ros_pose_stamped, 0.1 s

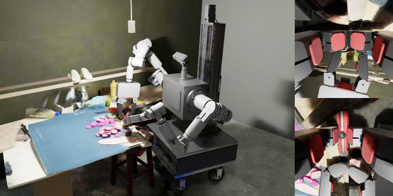R 450 -231 14, 13 0 -99, -99 -3 -13, 34. L 419 -150 16, -5 -87 -48, 100 -5 0, 1. Base. Camera 1002 1546 855, -36 -87 -34, -92 38 0
right_pose: {position: {x: 0.4502, y: -0.2312, z: 0.0141}, orientation: {x: -0.718, y: 0.694, z: -0.047, w: 0.045}}
right_gripper: {position: 0.0336}
left_pose: {position: {x: 0.4192, y: -0.1504, z: 0.0162}, orientation: {x: 0.625, y: 0.593, z: -0.368, w: 0.350}}
left_gripper: {position: 0.0010}
base: {forward: 0.0000, left: 0.0000, turn_left: 0.000}

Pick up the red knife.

right_pose: {position: {x: 0.4512, y: -0.2308, z: 0.0130}, orientation: {x: -0.718, y: 0.694, z: -0.047, w: 0.045}}
right_gripper: {position: 0.0432}
left_pose: {position: {x: 0.4192, y: -0.1504, z: 0.0164}, orientation: {x: 0.625, y: 0.593, z: -0.368, w: 0.350}}
left_gripper: {position: 0.0000}
